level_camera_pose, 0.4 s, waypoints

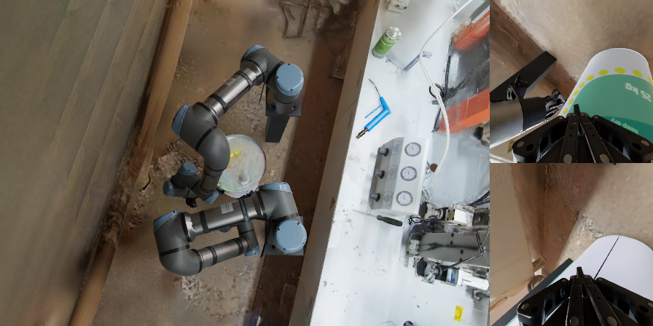R 38 1803 195, 46 68 57, -76 63 -14, 0. L -121 1748 194, 77 64 2, -39 44 81, 0. Camera 1435, 0 98 20, 100 0 0
R509951299546568557424563486000 L470937298577564502461544581000

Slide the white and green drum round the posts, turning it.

R509949305546567559426565484000 L470936305578562500461549578000
